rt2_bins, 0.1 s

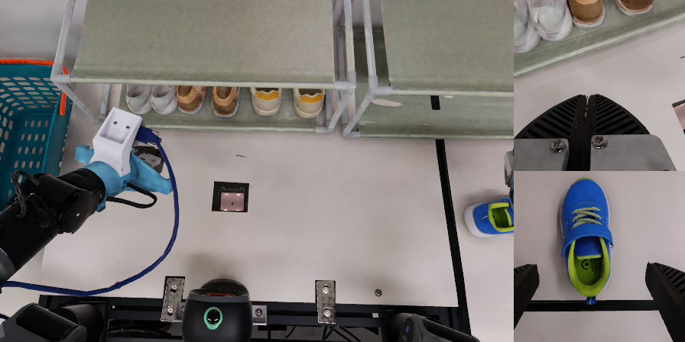R 201 -454 261, 0 -42 -91, -100 -5 2, 96. L 299 175 226, 55 -20 -81, -35 -94 0, 0. Camera 88 -18 846, 29 0 -96, 3 -100 0

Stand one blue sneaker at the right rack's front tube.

0 128 124 119 128 128 128 0 128 128 128 128 128 128 255
